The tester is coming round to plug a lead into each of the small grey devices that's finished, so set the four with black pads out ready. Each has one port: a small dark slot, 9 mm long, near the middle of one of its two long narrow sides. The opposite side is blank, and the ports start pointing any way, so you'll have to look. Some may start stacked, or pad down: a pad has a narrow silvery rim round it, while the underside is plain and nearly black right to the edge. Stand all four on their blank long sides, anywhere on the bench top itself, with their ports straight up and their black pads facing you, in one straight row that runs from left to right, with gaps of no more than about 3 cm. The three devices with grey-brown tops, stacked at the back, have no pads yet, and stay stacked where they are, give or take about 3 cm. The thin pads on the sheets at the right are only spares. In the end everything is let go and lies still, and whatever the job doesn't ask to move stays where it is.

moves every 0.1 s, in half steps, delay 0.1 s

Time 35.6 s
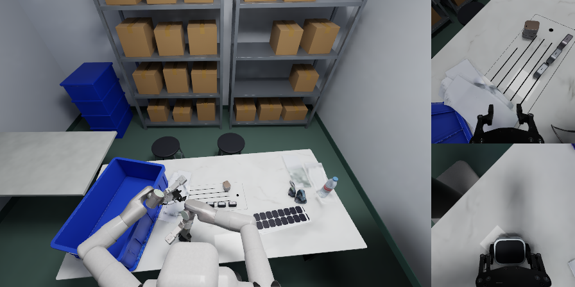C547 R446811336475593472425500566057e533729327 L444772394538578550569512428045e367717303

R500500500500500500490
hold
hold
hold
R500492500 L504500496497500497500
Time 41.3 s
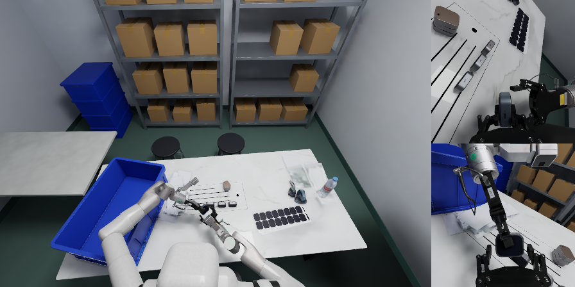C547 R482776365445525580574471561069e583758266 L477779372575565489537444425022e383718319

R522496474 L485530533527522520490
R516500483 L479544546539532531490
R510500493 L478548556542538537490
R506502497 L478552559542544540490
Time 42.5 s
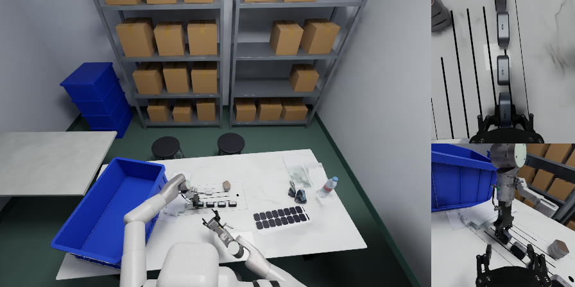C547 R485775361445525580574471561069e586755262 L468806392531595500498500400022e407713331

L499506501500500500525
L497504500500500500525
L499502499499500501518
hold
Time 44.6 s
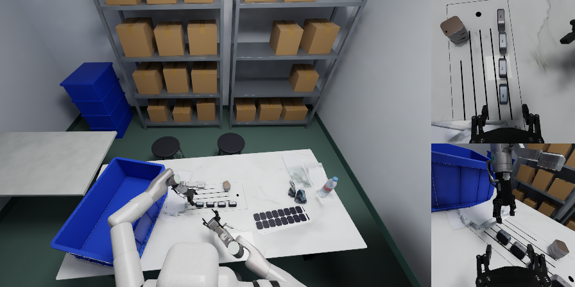C547 R485775361445525580574471561069e586755262 L462781392549587501499502400069e392705326

L469440504505498474500
L480460503504498484500
L493482499500500492500
L499492501
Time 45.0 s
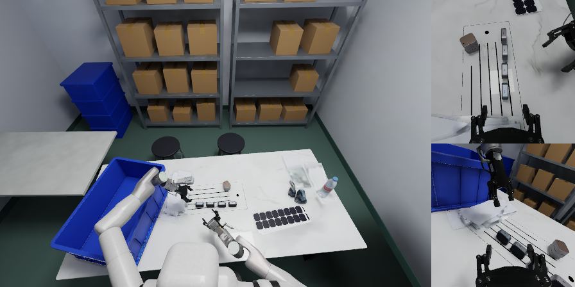C547 R485775361445525580574471561069e586755262 L457773392560580503500504400069e384704321

hold
hold
hold
hold
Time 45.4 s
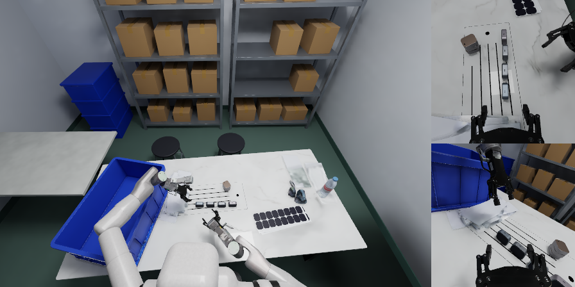C547 R486775361445525580574471561069e586755262 L457772393560580503500504400069e383704321

hold
hold
hold
hold
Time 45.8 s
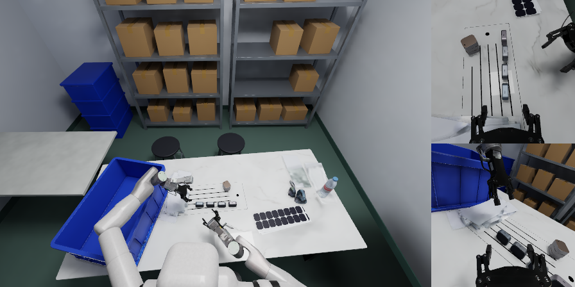C547 R486775361445525580574471561069e586755262 L457772393560580503500504400069e383704321

hold
hold
hold
hold
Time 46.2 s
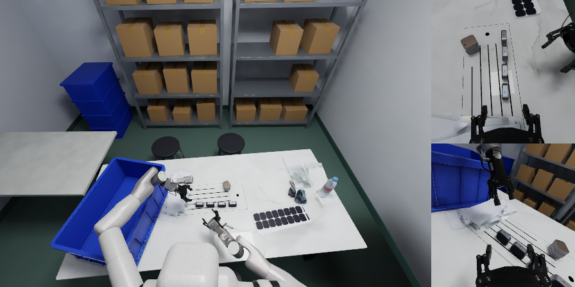C547 R486775361445525580574471561069e586755262 L457772393560580503500504400069e383704321

hold
hold
hold
hold
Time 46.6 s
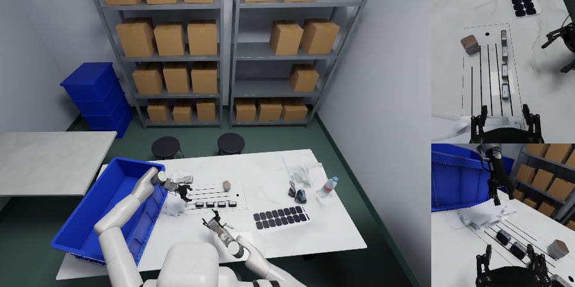C547 R486775361445525580574471561069e586755262 L457772393560580503500504400069e383704321

done
